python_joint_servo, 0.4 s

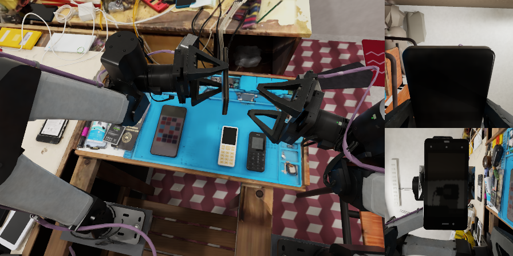R joints 7 82 16 66 -65 91, 262 -63 209, 30 95 0, -2 1 -100, 85. L joints -13 100 35 65 69 -91, 313 16 207, 13 -99 -1, 2 0 100, 62. Camera 51 -2 560, 37 14 -92, 17 -98 -8
right.servo_j([0.124, 1.439, 0.283, 1.158, -1.140, 1.589])
right.gripper.move(0.085)
left.servo_j([-0.223, 1.754, 0.609, 1.135, 1.211, -1.589])
left.gripper.move(0.062)

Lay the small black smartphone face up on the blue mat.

right.servo_j([0.194, 1.476, 0.314, 1.155, -1.063, 1.595])
right.gripper.move(0.086)
left.servo_j([-0.223, 1.754, 0.609, 1.132, 1.211, -1.589])
left.gripper.move(0.048)
